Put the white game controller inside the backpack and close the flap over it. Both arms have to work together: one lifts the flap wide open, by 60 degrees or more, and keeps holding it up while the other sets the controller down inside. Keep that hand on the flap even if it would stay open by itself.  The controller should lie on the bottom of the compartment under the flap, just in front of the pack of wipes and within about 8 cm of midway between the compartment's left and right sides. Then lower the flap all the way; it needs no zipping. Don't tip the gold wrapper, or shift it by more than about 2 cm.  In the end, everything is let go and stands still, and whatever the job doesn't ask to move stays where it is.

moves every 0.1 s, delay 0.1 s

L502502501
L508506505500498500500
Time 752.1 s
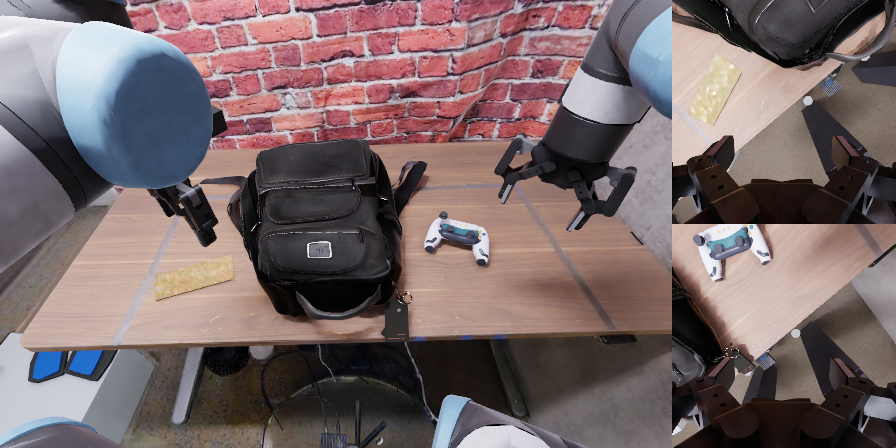C546 R573582332499600499576500436085 L446582327500600502577501436085

L517514511501495499500
L527522516501491499500
L535530518501489498500
L542536518501487498500
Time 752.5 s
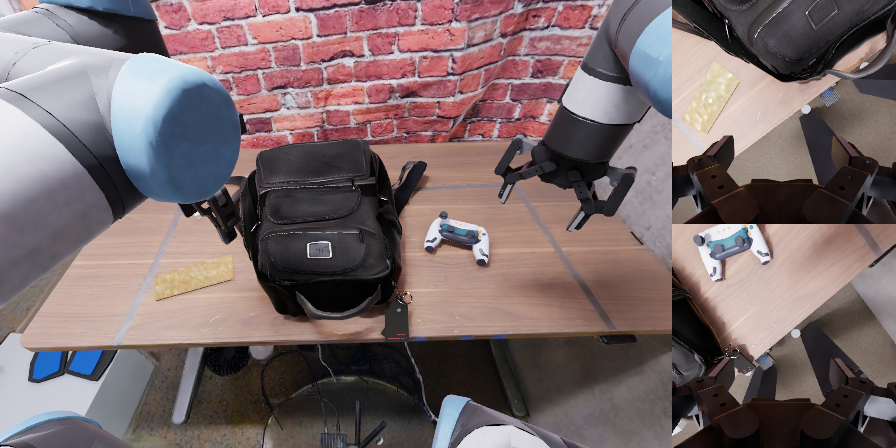C546 R573582332499600499576500436085 L455588333502600504582501443085

L548541516502486498500
L552544513501485498500
L555546509501485497500
L555547504500484496500
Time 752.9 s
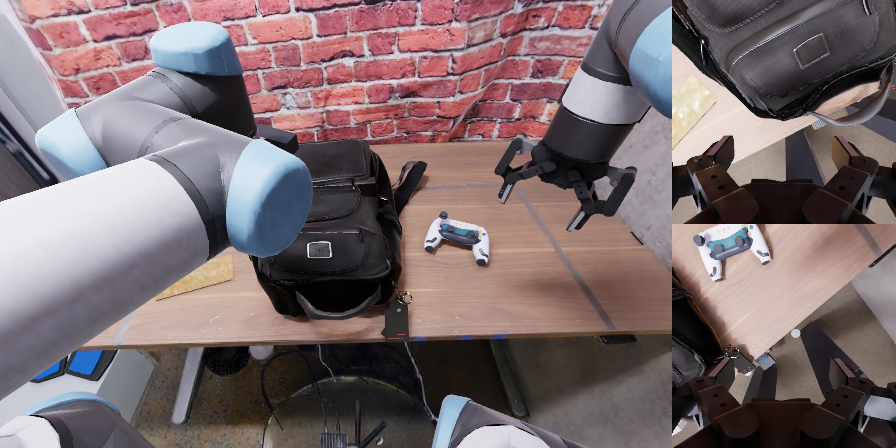C546 R573582332499600499576500436085 L473602338504600507591499459085

L554546498501484496500
L551545494500484496500
L547542490500485496500
L541539487499487496500
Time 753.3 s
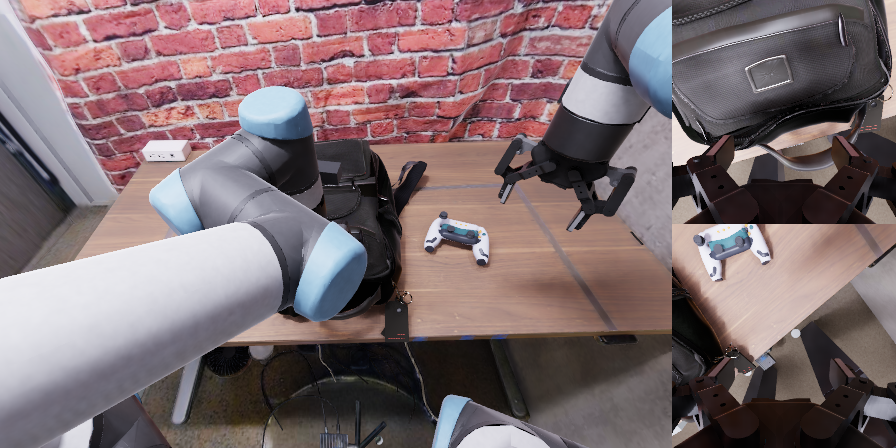C546 R573582332499600499576500436085 L492618338508599510597494478085

L535533485499488497500
L527528486499491497500
L519521489499493498500
L511514492499496499500
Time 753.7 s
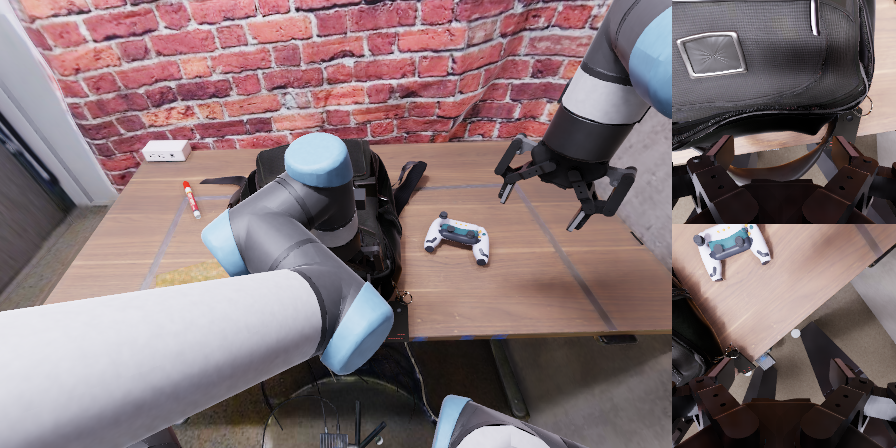C546 R573582332499600499576500436085 L504627333512599510599489491085

L504507495
L500504497
L498503498
L498503498
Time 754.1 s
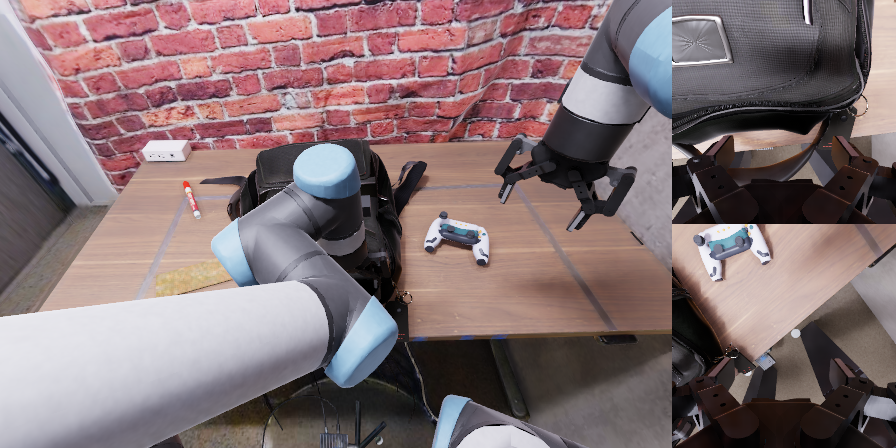C546 R573582332499600499576500436085 L505629333512599510599489493085

L498503498
L498503498
L499502499
hold
hold
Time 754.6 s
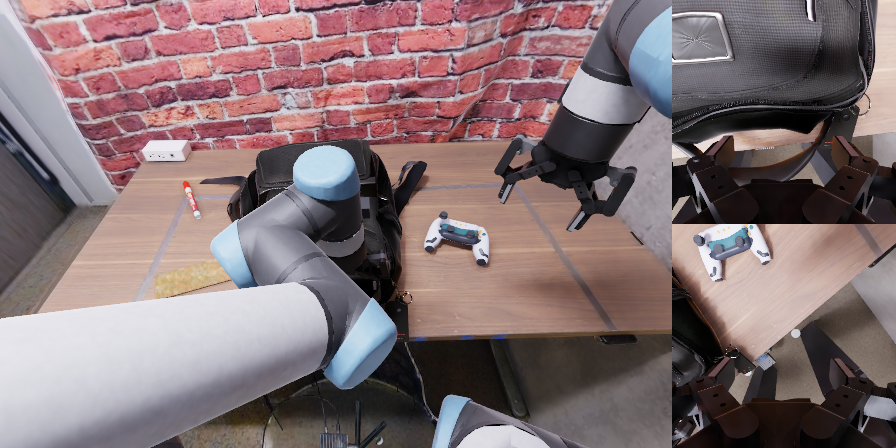C546 R573582332499600499576500436085 L505629332512599510599489493085

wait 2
L500506502
L500512503
L500516504
L500514503
L499513506499499499500
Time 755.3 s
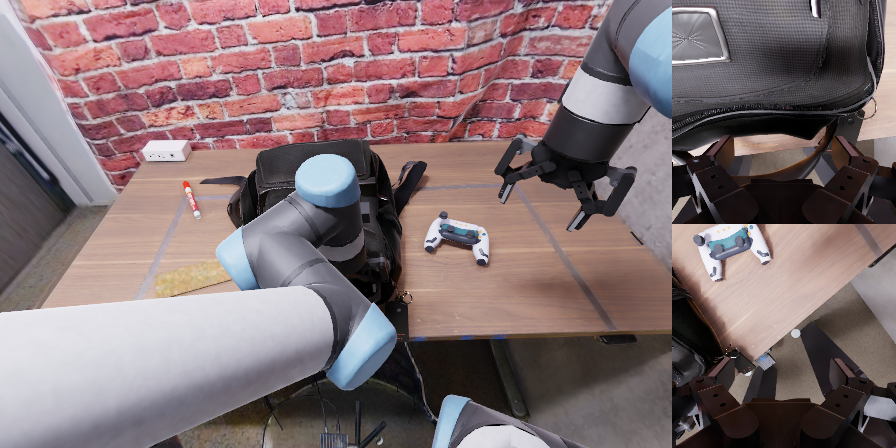C546 R573582332499600499576500436085 L505634333511599510599489493085

L499513508
L499510507
L500507507500500499500
L500505507
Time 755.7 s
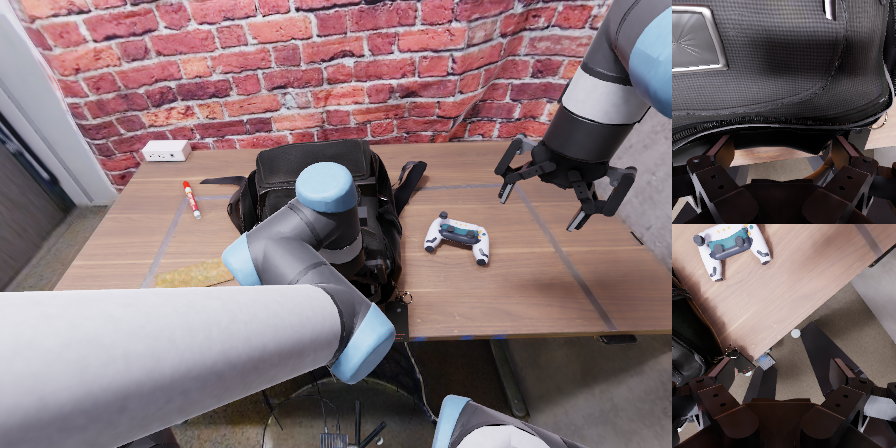C546 R573582332499600499576500436085 L505638335512599509599488494085

L500505507500500498500
L500503505
L500501504501500498500
L500500503502500500500
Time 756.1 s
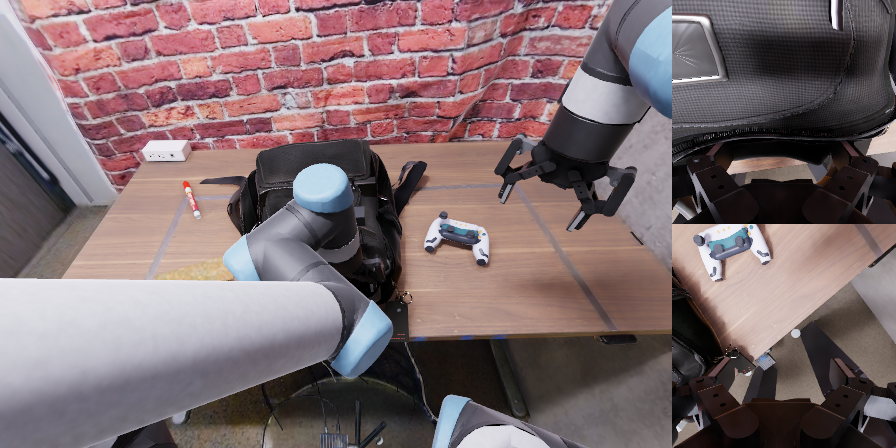C546 R573582332499600499576500436085 L505639337514599509599487493085

L500498503506499502500
L500496504509498505500
L500493504514497507500
L500492505516497508500
